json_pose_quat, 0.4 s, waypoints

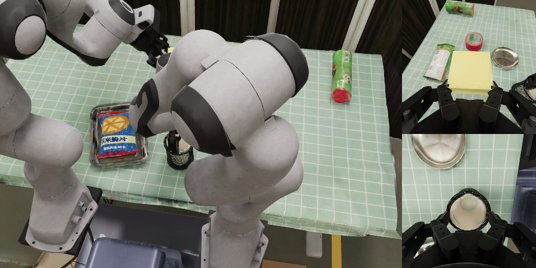R 225 -36 115, -1 1 -100, -100 -5 1, 76. L 440 32 217, 15 -63 -76, -97 -22 0, 61. Camera -462 -258 1155, 56 13 -82, 21 -98 0
{"right": {"position": [0.225, -0.036, 0.115], "rotation": [0.000, -0.725, 0.689, 0.005], "gripper": 0.076}, "left": {"position": [0.440, 0.032, 0.217], "rotation": [0.213, 0.735, -0.585, 0.269], "gripper": 0.061}}

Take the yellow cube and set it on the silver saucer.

{"right": {"position": [0.264, -0.050, 0.199], "rotation": [0.037, -0.735, 0.675, 0.047], "gripper": 0.085}, "left": {"position": [0.442, 0.032, 0.215], "rotation": [0.215, 0.735, -0.584, 0.268], "gripper": 0.060}}
